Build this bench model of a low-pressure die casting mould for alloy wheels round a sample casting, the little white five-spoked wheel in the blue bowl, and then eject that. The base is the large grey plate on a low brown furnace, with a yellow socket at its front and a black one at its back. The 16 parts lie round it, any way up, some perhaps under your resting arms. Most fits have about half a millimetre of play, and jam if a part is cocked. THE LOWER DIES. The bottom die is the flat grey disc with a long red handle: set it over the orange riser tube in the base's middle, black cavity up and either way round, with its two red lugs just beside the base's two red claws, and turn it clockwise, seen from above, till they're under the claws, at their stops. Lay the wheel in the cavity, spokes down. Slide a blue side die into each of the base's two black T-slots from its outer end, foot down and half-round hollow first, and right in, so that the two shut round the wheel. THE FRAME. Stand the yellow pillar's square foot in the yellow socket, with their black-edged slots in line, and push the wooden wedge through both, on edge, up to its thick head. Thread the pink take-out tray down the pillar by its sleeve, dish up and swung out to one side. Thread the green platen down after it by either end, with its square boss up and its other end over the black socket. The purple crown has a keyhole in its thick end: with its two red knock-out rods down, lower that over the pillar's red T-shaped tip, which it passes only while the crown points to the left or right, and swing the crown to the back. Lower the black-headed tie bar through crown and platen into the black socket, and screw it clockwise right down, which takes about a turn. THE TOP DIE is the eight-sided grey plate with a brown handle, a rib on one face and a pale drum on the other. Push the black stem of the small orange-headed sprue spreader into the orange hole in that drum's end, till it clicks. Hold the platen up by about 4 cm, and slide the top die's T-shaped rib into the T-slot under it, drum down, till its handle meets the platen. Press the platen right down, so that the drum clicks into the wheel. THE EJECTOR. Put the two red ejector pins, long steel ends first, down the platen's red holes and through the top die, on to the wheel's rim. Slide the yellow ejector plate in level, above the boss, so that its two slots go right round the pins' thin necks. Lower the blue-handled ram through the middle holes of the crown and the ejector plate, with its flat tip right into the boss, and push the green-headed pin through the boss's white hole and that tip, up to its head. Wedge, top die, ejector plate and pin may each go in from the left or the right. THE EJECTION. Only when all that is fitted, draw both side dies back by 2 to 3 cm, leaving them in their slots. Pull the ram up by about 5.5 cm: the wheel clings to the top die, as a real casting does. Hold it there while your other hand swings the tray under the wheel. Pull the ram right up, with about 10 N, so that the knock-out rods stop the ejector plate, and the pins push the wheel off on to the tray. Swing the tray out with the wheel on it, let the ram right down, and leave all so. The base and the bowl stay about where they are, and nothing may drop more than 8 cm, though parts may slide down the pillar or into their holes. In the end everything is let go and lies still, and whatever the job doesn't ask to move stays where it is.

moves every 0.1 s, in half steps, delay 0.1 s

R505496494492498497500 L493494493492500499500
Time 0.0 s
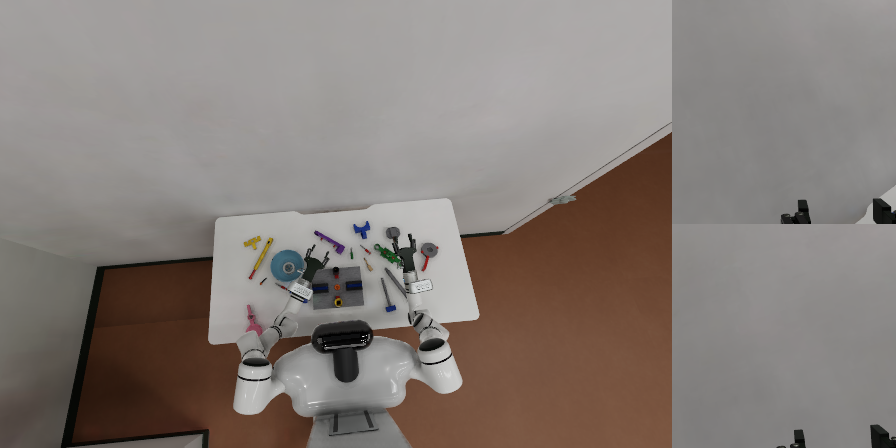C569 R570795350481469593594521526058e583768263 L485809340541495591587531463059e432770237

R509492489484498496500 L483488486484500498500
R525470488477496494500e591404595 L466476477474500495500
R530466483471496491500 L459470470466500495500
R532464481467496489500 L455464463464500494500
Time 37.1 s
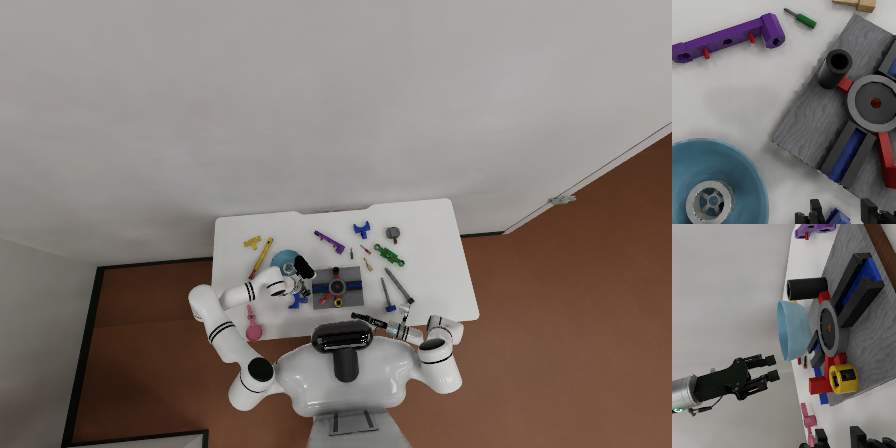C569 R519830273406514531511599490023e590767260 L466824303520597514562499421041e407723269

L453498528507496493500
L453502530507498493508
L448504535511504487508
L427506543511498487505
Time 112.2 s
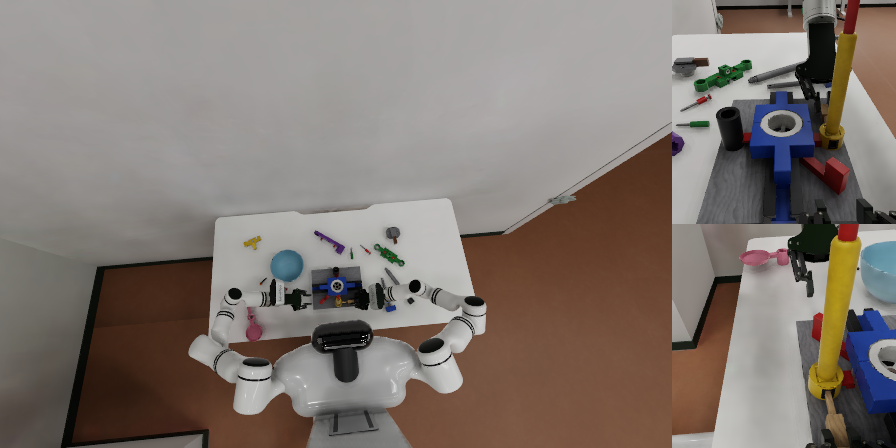C569 R518841288429570493491501600013e610747271 L473833289578562507509501400030e407754238

R484498498
R486498499
R486500499
R486500499
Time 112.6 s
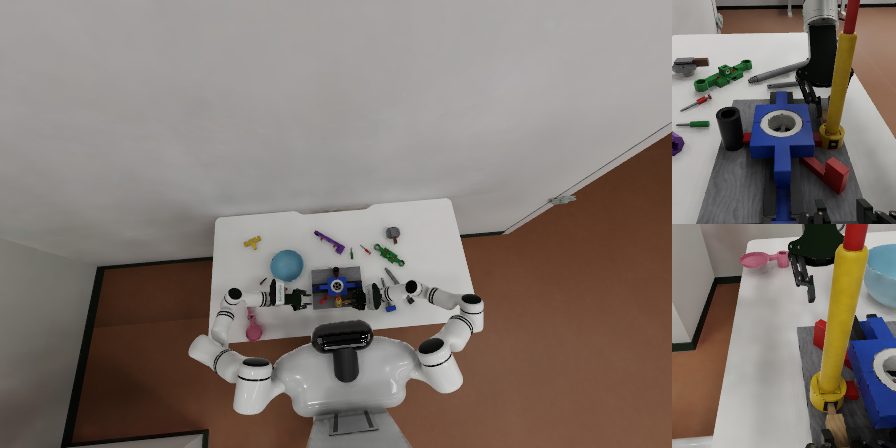C569 R516841288429570493491501600013e609747272 L473833289578562507509501400030e407754238

R488500499
R486500499
R490500499
hold
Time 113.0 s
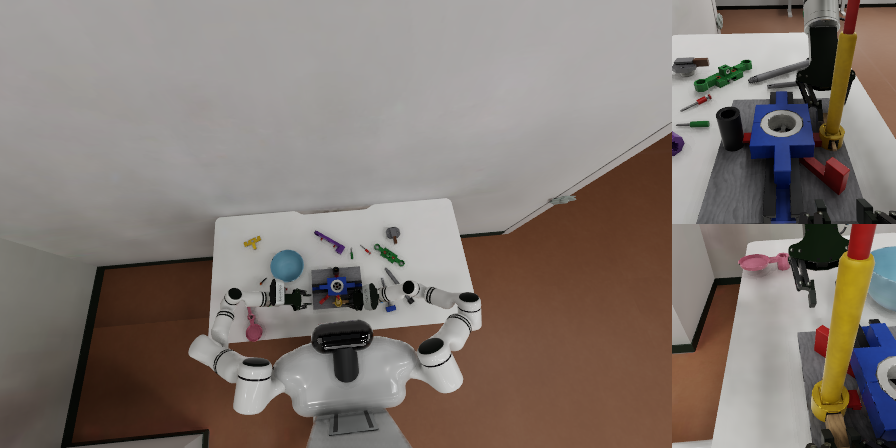C569 R514841288429570493491501600013e607747274 L473833289578562507509501400030e407754238

hold
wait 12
R496500498502500500514
R496500498502500500509
R498498500500500500506
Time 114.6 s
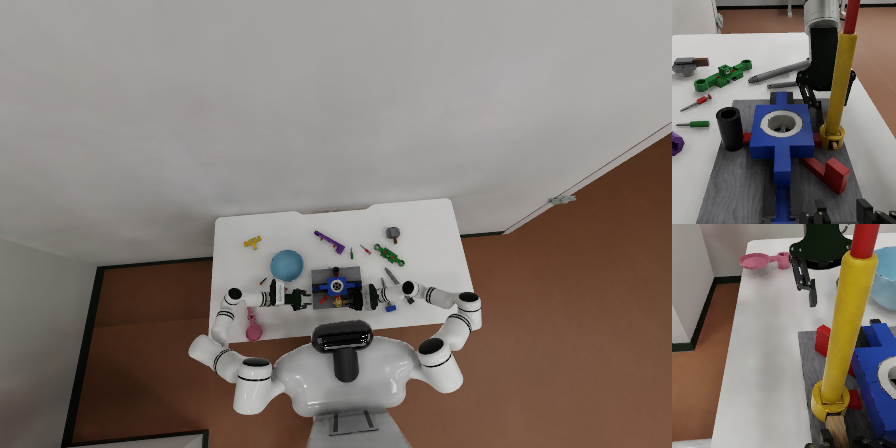C569 R513841288429570493490500600023e607747274 L473833289578562507509501400030e407754238

hold
hold
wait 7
R510490501 L492500495500492502500
R520480502 L483502490498486504500
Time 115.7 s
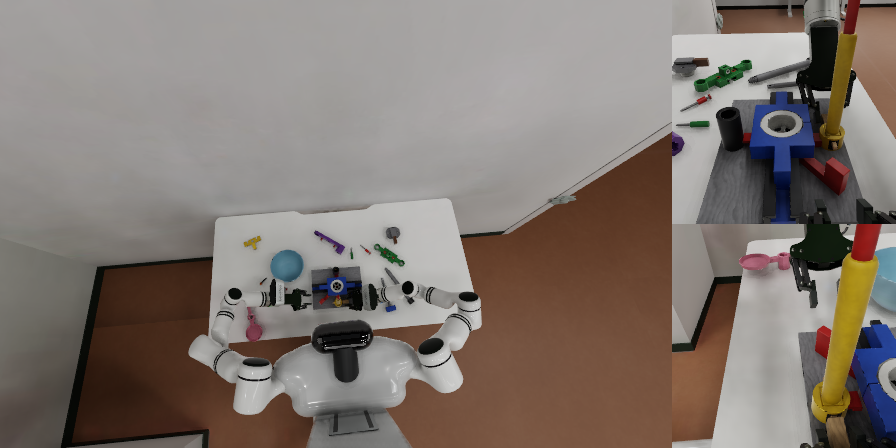C569 R513840288429570493490500600022e608746274 L473833290578562508510501400030e407754237

R530474503 L468504481497476508500
R534470503 L460504476497468512500
R532474503 L457504470495466512500
R526480505 L459502470495466510500
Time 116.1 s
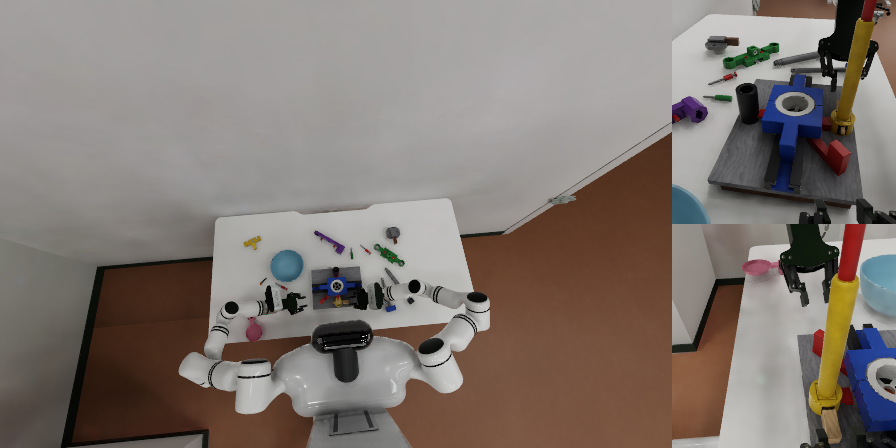C569 R519834289429570493490500600022e612741273 L466834286570568523532499405030e403751222

R514488501 L459502470497466510505
R506496501 L459502470497464510505
L459502470497464508500e521482410
L459502470499464506500e531486413
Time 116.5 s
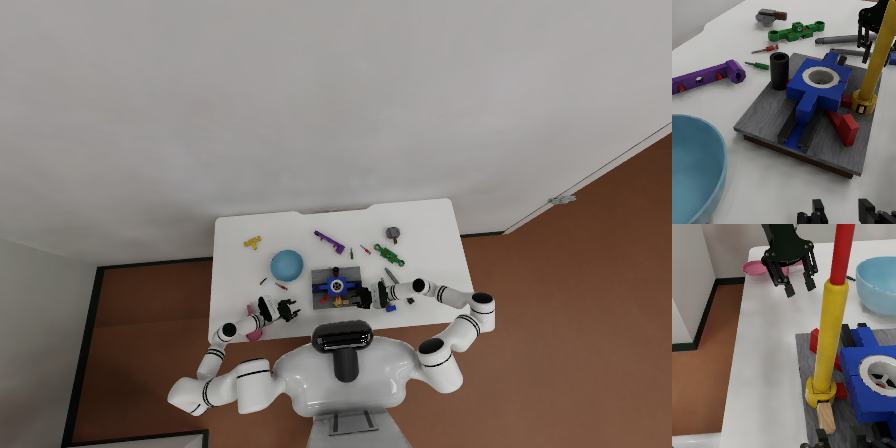C569 R521833289429570493491500600022e614739272 L458834282559572536552500415034e403746207

L460500474502462504500
L461500472502462504500
L459502472502462504500
L458502474502462502500
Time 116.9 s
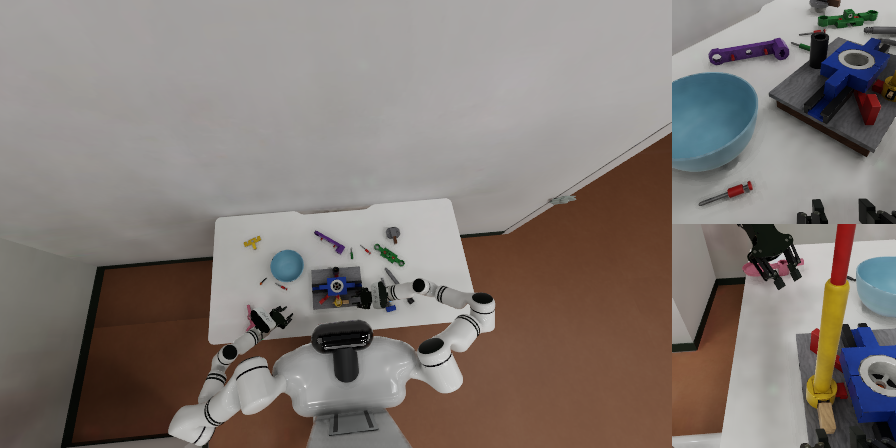C569 R521833289429570493490500600022e614739272 L449835276542574552575504434034e411743189

L458502474502460500505
L460502474504460500505
L460502474506462501500e590502443
L458500474506460499500
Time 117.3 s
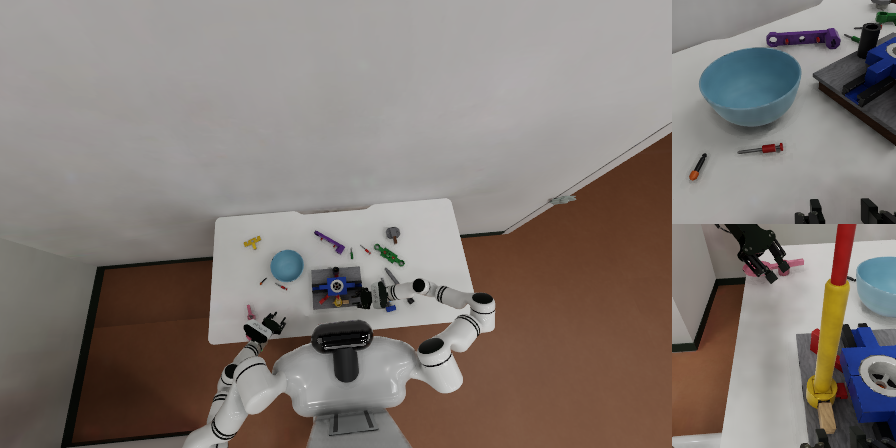C569 R521833289429570493490500600022e614739272 L440835271526572564589507456038e425741178

L457502472506460497500
L457504470508460497500
L457504470510460497500
L459504470511460495500
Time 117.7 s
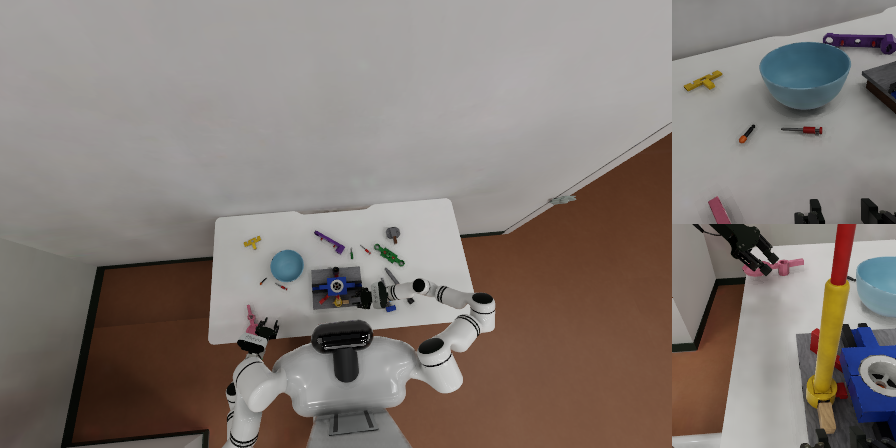C569 R521833289429570493490500600022e614739272 L431835266508567574598509481038e444744172

L459504472511462493505
L457504472513462495505
L459504472515464495500e570522523
L464502474515468495500
